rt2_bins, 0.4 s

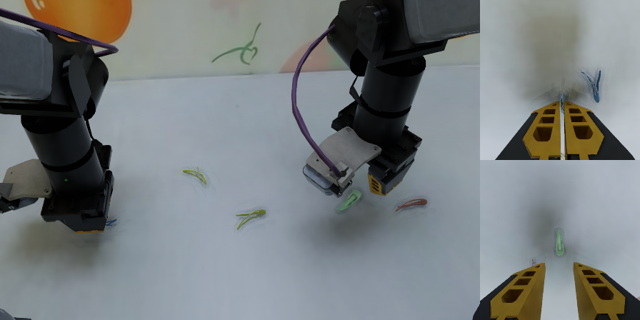R 266 -157 46, -1 0 -100, 79 61 -1, 35. L 237 197 21, 0 0 -100, 100 -2 0, 1. Camera -113 36 530, 65 -5 -76, -7 -100 0

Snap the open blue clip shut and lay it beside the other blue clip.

0 128 128 128 128 128 128 157 128 128 128 128 128 128 255
